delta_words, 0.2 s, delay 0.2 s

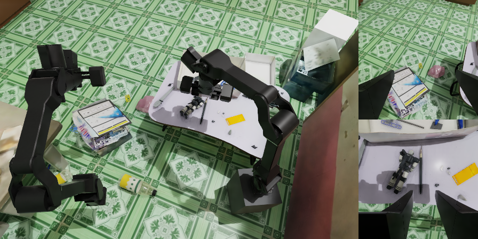R 97 709 505, 7 97 24, 97 0 -26, 30. L -336 584 512, -3 64 77, 100 -1 4, 86. Camera 873, -1 87 49, 100 1 0

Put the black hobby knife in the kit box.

R left 4 down 45 away 6 tipaway 0 close 1 L right 0 tipaway 0 open 1
